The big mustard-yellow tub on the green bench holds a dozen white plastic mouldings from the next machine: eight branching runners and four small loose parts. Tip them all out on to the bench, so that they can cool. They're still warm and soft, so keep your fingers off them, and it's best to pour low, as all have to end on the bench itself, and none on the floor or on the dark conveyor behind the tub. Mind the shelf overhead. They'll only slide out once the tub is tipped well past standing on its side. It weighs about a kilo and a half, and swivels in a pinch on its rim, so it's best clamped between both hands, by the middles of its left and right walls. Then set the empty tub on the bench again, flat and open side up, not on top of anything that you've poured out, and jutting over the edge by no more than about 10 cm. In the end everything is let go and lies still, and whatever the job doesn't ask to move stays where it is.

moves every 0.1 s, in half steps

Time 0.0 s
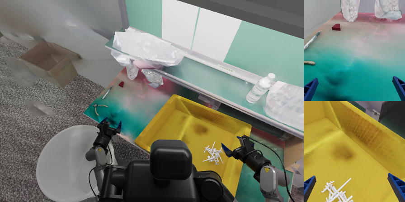C559 R610758337471557577593497537102e607723222 L426791387525527593597501474102e432786263

R511502491494504506500 L513496499492508495500
R520506483488510510500 L525492498485518491500
R531508475481514515500 L539480501479524490500e425478532
R537510469478516517500 L546478501474528489500e421472544
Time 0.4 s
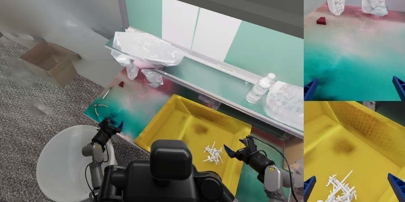C559 R614759333471562573595509530102e608720223 L432789387539536585592489462102e423783267

R544512465476518518500 L563476498472530490500
R544512462477518520500 L567474500469528489500
R545514459475520521500 L578472499469530489500
R547516458473520520500 L583470499469528489500
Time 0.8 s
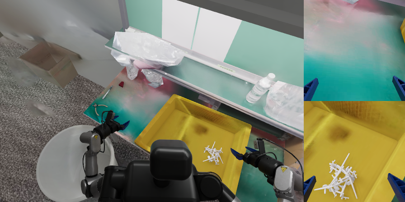C559 R622761326471569566595525516102e610714224 L445785386557548567582472450102e412778280

R542520458473520520500 L590472499467526490500e449446583
R541522460473520520500 L594472499467526490500e454438587
R533528459474520522500 L595480496467524493500
R528530463472520523500 L598480496466522491500
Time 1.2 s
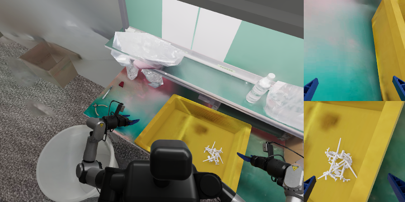C559 R631767317468577555590543493102e613708229 L467780385572557539568450447102e406767299

R519534466472518523500e517456534 L599480498468518492500e508454586
R510538472474518522500e518458536 L596484497471516492500e509452577
R508542471474518522500 L585494495471516495500
R502538477475516523500 L583496496471514495500
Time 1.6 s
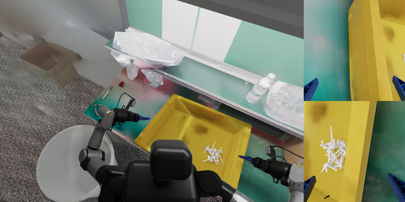C559 R633774311461580545580554473102e617702236 L485778385578560517560435453102e409760315

R498532482479514519500 L571494495476512496500
R496526486481512515500e513480532 L556496495479512497500e519462547
R497514492489506509500e507482522 L529498498487506499500e500466526
R501508494 L504502502
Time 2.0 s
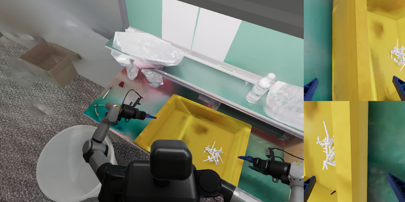C559 R632778310456581539573557463102e620700241 L495777384580559505556428458102e414755323

hold
hold
hold
R493510507497498502484 L514504503498504501485
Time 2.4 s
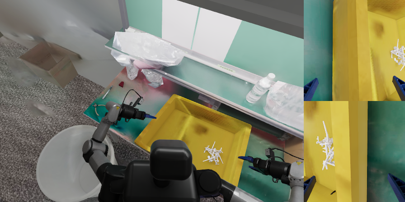C559 R632778310456581539573557463102e620700241 L495778384580560505556428458102e414755323

R485518514493496504484 L528510503495506503485
R476534525492492505481 L546520501492510505482
R471546528490490507488 L554530503490512507489e537468543
R467550526488490508488 L556536502490514507489e539464542
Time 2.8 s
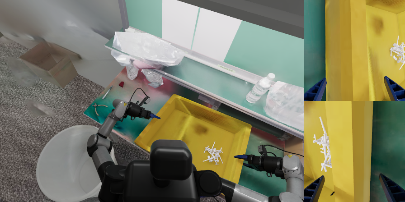C559 R628784313451581532573558463078e623700249 L503781384579561496555427459079e420752330

R469550522487490506493e521496570 L548540500492514510494
R475540516489492505494e515494560 L540530496493510507494
R482534505491494504500 L530522495495508503500
R491520501496496500500 L516514499e510480512
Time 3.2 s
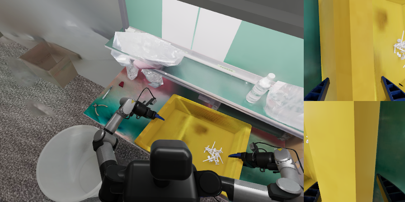C559 R622793317447581523572558463070e627700260 L512788384576564487555427458071e429749335

R495510503 L511508498e499478510
R497504502500500500460 L498506501500500504460
R498500501498500501460 L499502498499502503460
R499500503500500500460 L500500500500500500460
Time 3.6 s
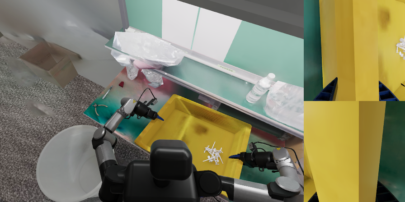C559 R621794317446581522573558463044e627700261 L512790384574566487556429458046e429746336

R501500502500500500460 L503496498499500498460
R501500502500500500460 L503496498499500498460
R501500502500500500460 L503496498499500498460
L502496499
L502496499
L502496499
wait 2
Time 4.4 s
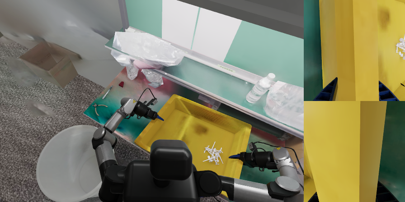C559 R621794317446582521573558463043e627700260 L512789384574566487556428458046e428746336

R502478489503502498490 L518474484503502498490
R505454475505504497490 L535450466505504497490
R509442459515506497460 L543440456515506493490
R512444452523504495461 L543440453520506490490
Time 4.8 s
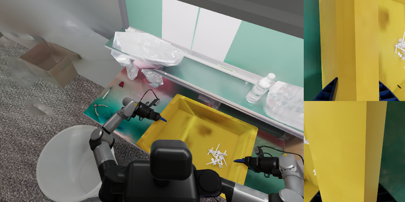C559 R626788308452583527575555463040e622699248 L517780378576565489554429454046e424746335

R512442442528504492461 L546442442526508485490e459496481
R514440441533504488461 L547442436531508482490e457500478
R517438441535504484490e428490406 L546442435535508480490
R516436444537504483490e424492418 L546442435535508477490
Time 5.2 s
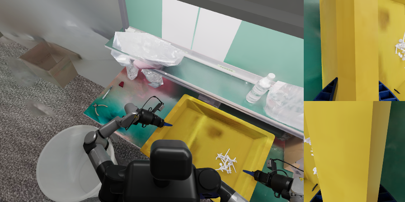C559 R632777294464581546581552473040e609699228 L526768366583556500543436437046e417746330

R517434456540504484490 L542436444537508476490
R514436462541504486490 L540434448536508479490
R512440478542502487490 L540426462539508479490
R510444486543502486490e456526464 L538426471540508481490
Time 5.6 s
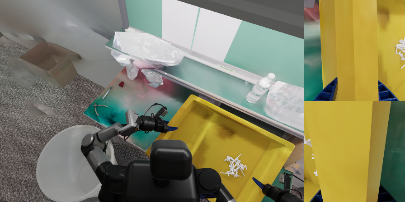C559 R638767285477570567587545483040e597703216 L533754358590542509532450420045e414748328

R509450496545502488490e462530470 L539422479542508480490
R508458497543504489490 L541422483540510481490
R505464508545506488490 L543422496543512482490
R506466517547506488490 L547420506543514482490e539510520
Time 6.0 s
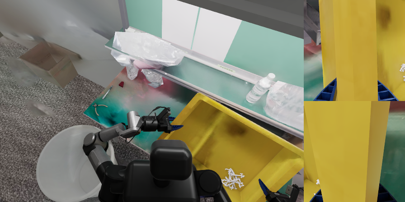C559 R643760283489551586592538489040e589712210 L540740358595529513522472407045e417748330

R509468525546506487490e475558487 L549428513542514480490e545514518
R509468532544506483490e477554491 L548434519541514478490
R509466537539506482490 L545450526535514477490
R513462542539506479490 L545460528534512476490
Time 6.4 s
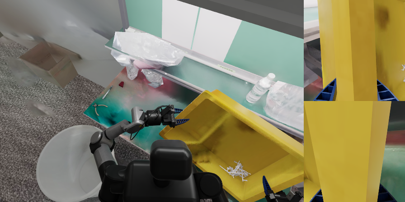C559 R648756287502526596596528490040e585724209 L548728364599510510510497401045e426752332

R518458546539504475490 L542474528532510472490
R517456549538502473490 L537484528529510472490
R515458552534498471490 L527500528526506471490
R513460553533496469490 L521508522526504471490
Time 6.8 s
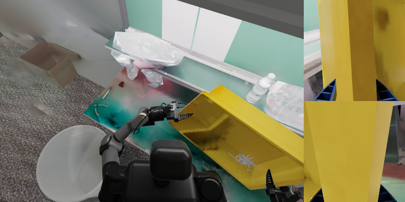C559 R655750295510503599599510490040e584738212 L554725371599487505507519402045e439763329

R508468549533494467490 L511528517525502469490
R502472547533492467490 L502540511524502468490
R489482538532492468490 L492554503523500469490
R479488530530492466490 L486558497525500469490
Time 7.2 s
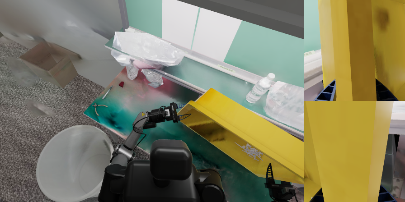C559 R658748302508481598599487490040e588752219 L551732374593463500514536408044e453774320

R467496512531494470490 L485550491524504475490e531508489
R458496498529496474490 L484540486523506480490e515490512
R454498484525500479490e476532515 L492530484523508488490
R454496477524502482490 L496522483521510489490
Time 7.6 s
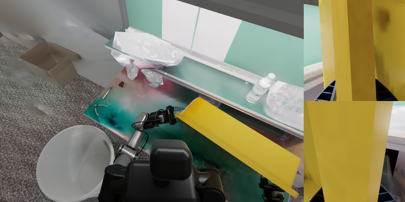C559 R652749300506464593595473484040e585761225 L546739373585448491519547414044e458773321

R460494486519500485490 L500512486518510491490
R466488496517498486490 L503506491517506494490e511464536
R477480505513494487490 L506498491516504495490e503468531
R484480515510492489490e517496504 L508500490512504500490
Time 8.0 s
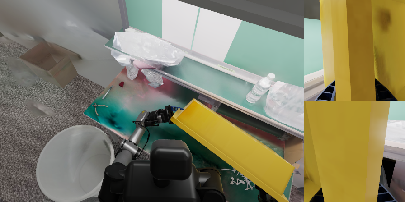C559 R649748298504455589593469480041e582764227 L544739374581443485522552417043e460768326

R486472519506492491490e516486495 L505488490508502502490
R484466520502492496490 L503478491506500506490
R486456519502490496490 L502470484506498506490
R488452518502488496490 L502468477504496507490e450514492
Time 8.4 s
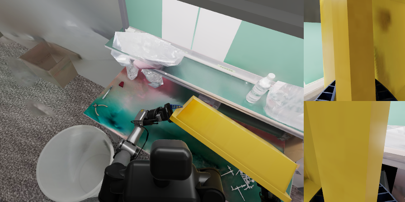C559 R649743301502453588593469482041e585762225 L542732374581443486524553419043e456769325

R489448516498488497490 L500468471502496506490e441514490
R489448516496488498490e525466484 L501472468500496507490
R490444521493486497490 L499470472497496509490
R487442528490486499490 L497470481493496512490
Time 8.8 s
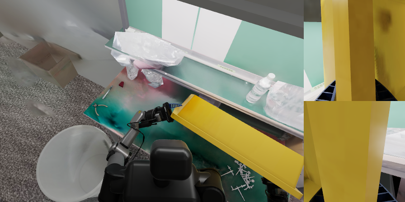C559 R650734305498457590595471489041e589755222 L540724372583445493526549417042e446772323

R480440539481488503490 L493480497486496511490
R474438545474488505490 L490490511478496514490
R469446551472490504490 L490496518478498514490
R467452552473492503490 L488498522480500513490
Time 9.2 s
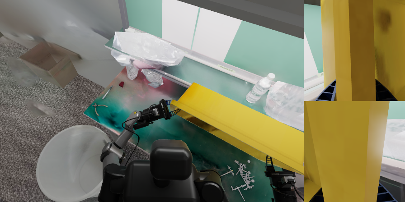C559 R648725314496475597597476498041e591742216 L535720378586450507527534410043e436770322

R467460545479492501490 L491500520483500511490
R468466539486492500490 L494500513489502509490
R475478523494494499490 L503502501497502507490
R480484510 L509504492
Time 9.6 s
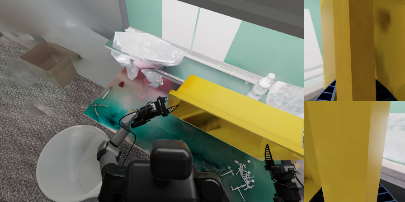C559 R646721320496484599598478501041e593733214 L533719382588454512526527407043e432768323

R483488504 L513504487505502504490
R483490504 L513504487505502504490
R483490504 L513504487505502504490
R483490504501494497490 L512504485505502504490
R483490504501494497490 L512504485505504504490
R483490504503494498490 L512504485505504504490
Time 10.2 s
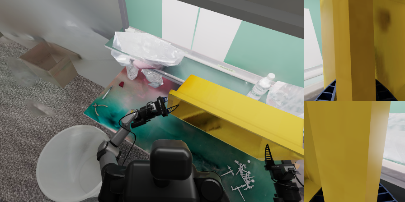C559 R646721320496485599598478501041e593733214 L533720382588454512526527407043e432767323

R483490504503494498490 L512504485505502504490
R483490504 L512504485
R483492504 L512504485
R483492504 L510506486
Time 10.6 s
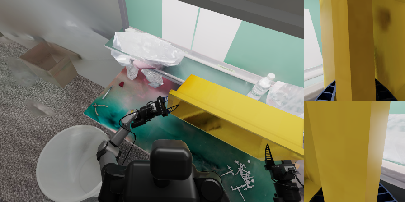C559 R646721320496484599598478501041e593733214 L533719383588454512527528408043e431767323

R483492504 L510506486
R469492496498498501490 L503498491500508504490
R455492489494502506490 L494492494497510509490
R439498482486504511490 L484492498489512516490
R429504479479506516490 L480498499483514521490
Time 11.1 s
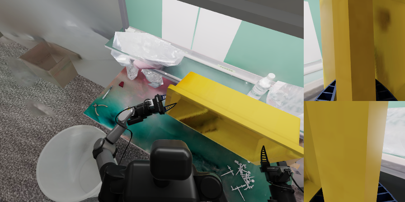C559 R639721316501491600599485497040e583727209 L529718385592462511520521404043e425760326

R421510477471506521490 L475506497476514525490
R418514477466504524490 L469510496471514528490
R417520478462502527490 L462514489469510530490
R416524480462500527490 L458516482469508530490
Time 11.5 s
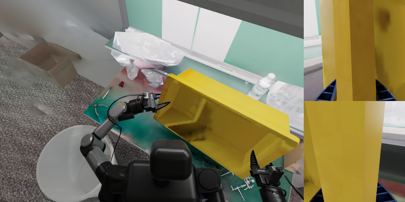C559 R625725311506516598600504493040e566707205 L520720387598482512512498401043e411745327

R421530484462496527490 L453524475467506531490
R426532488462494527490 L452530469467504531490
R432542494461490528490 L451542465467502531490e448438464
R437550498462488529490 L452550462466500529490e456446462
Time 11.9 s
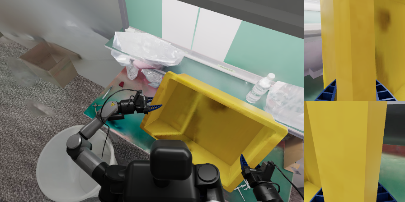C559 R613733308499543590597521491040e560688211 L508728384599506515516474405043e399730321

R442566502464488528490 L454562465466498529490
R445580507463488531490 L459572469466498529490
R450590515464490533490 L466582481466500529490
R453598519464490533490 L472586490464500528490
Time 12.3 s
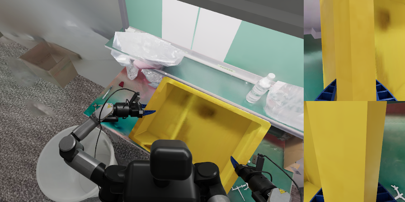C559 R607748309486562577593535488040e569676218 L499742381595527515526457414043e395722316

R454598525463490531490e615474557 L476586499464500528490
R455596529461492532490e625488569 L477586505462500527490
R456584535465492530490 L481580515464500526490
R456578535463492531490 L483574518463502524490
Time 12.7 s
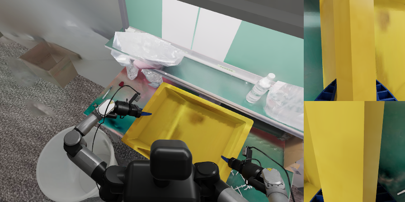C559 R601768314470576557584549479040e594671233 L492760384587549507539441430043e399720322

R456558538464492528490 L483562521464502521490e553520552
R456542538466492524490e583524592 L482550524465500520490e560520552
R455540534469494522490e572540575 L484546523468500516490
R456542531472494523490 L484548520471500514490
